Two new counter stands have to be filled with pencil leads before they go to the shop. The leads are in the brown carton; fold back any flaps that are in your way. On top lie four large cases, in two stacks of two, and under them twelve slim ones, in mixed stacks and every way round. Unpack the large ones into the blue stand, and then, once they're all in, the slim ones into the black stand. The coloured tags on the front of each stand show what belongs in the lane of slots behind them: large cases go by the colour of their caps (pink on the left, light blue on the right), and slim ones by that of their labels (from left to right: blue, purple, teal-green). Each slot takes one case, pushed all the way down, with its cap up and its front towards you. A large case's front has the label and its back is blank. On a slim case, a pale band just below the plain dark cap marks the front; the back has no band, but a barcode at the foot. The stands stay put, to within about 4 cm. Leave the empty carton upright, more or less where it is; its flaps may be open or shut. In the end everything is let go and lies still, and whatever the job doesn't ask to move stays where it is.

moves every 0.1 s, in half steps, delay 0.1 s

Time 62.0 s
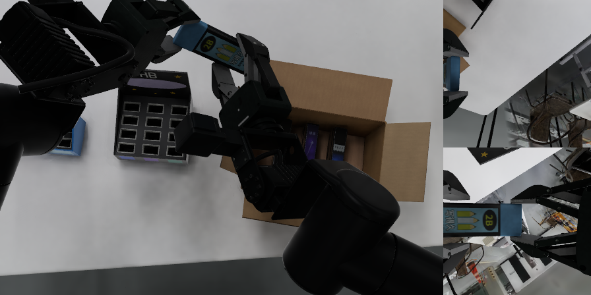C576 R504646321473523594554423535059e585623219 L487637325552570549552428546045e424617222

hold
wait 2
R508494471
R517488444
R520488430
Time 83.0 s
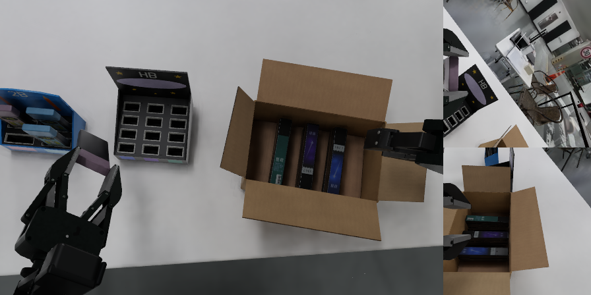C576 R555652288451582528583554488035e622602204 L457636279518536591584543466045e379591183

R490510501496500481500 L434498512485486490490
R486508502498500484500 L434492514487486488490
R488512501496500481500 L430496512484484486490
R488512499496500483500 L434494512485486488490
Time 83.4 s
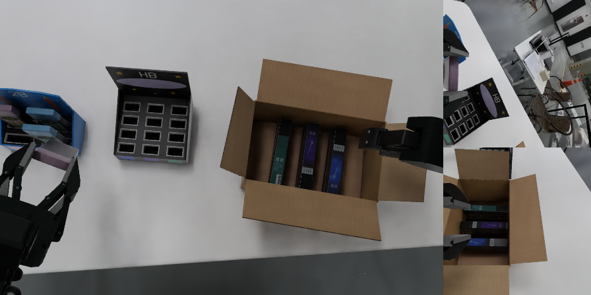C576 R555655289464590525590541486035e619603207 L443637281512547587591530471045e376580179

R490510501498500484500 L436492513485488488490
R490512501496500481500 L430494514484486486490
R488510501496500481500 L434492514487486488490
R490510503496500481500 L434492514487486488490
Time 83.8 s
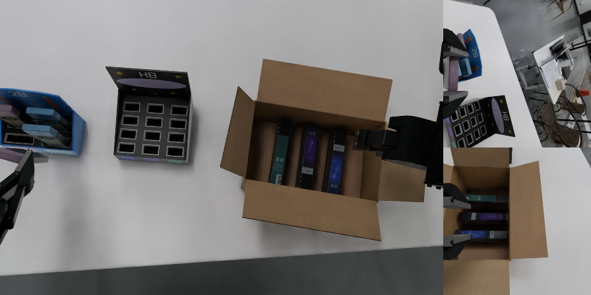C576 R553657289476594523595528484035e616604211 L430637282509557582596518477045e375571176

R492512503496500481500 L432494512484484486490
R492512503498500484500 L434492514485486488490
R492514501496500481500 L436498514485488488490
R492518501495500477500 L432506516485486488490
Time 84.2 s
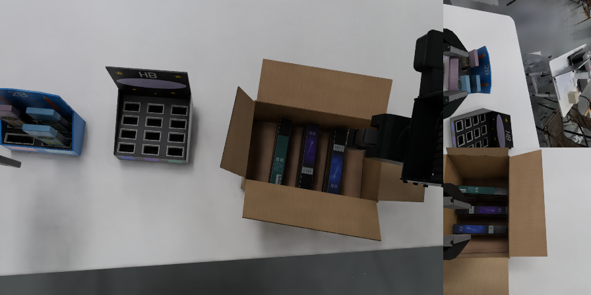C576 R553659289490597521598514484035e612605215 L417638284507567574599506485045e375566174

R492514501498500484500 L446504514489488491490
R494520501497500490500e494482519 L474528515495494495490
R498530502497500488500e494480519 L490552517498498498490
R502530502499500488500 L495564509497498496490
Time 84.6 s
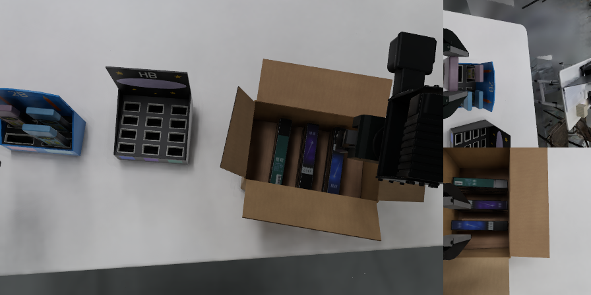C576 R552664290500598519599503483035e608605219 L409644287505570571600501491045e375569175

R496532500499500494500 L499554506
R498532498 L503544506
R498530496e500494504 L505538505
R500524496e502490504 L503530504
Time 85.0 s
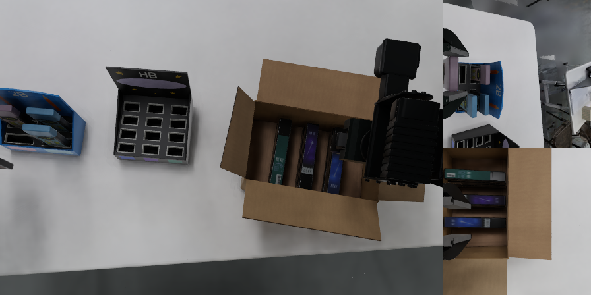C576 R551670290502598519599501484035e607604220 L408653288505571571600500492045e375575178

R504516498 L503524504
R504514500 L503518504
R502514498 L504516502
R498514496 L504516502
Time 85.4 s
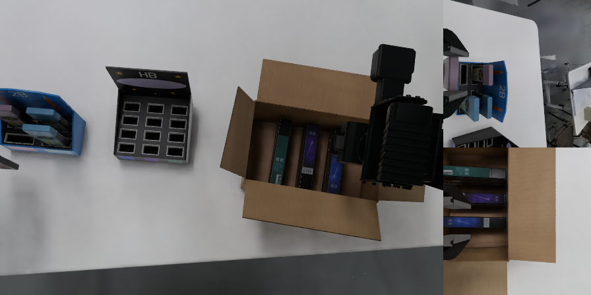C576 R551672290502598519599501484035e607603221 L408657289505571571600500492045e376578179

R498516496e499492506 L504516502
R498516498e499490506 L506514503
R504508500 L504510502
R504504500 L504504500
